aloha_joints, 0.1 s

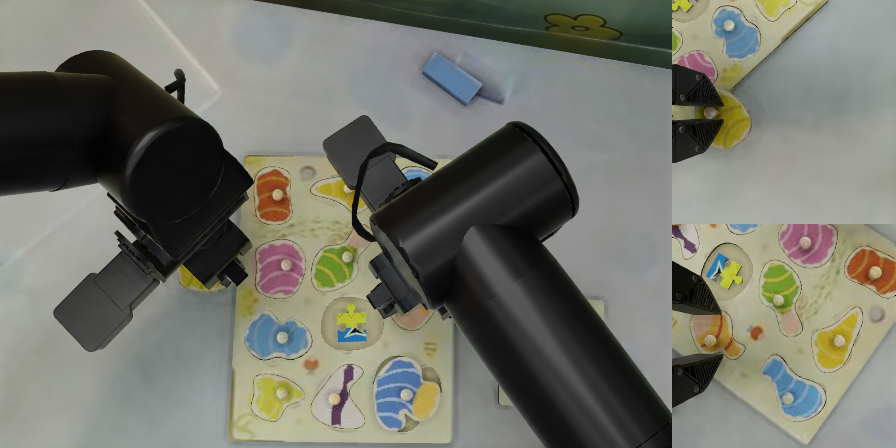R joints -21 -1 44 -74 -11 84 1, 302 -41 48, 0 0 -100, 66 -75 0, 36. L joints -59 29 -107 -76 -79 -45 -30, 299 154 55, -1 -1 -100, 60 80 -1, 11. Camera 157 15 1035, 20 3 -98, 13 -99 0
[-1.035, 0.508, -1.876, -1.333, -1.387, -0.793, -0.517, 0.11, -0.360, -0.013, 0.764, -1.296, -0.185, 1.460, 0.024, 0.35]

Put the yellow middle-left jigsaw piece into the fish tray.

[-1.033, 0.510, -1.876, -1.334, -1.388, -0.792, -0.518, 0.08, -0.342, -0.010, 0.677, -1.249, -0.729, 1.387, -0.543, 0.35]
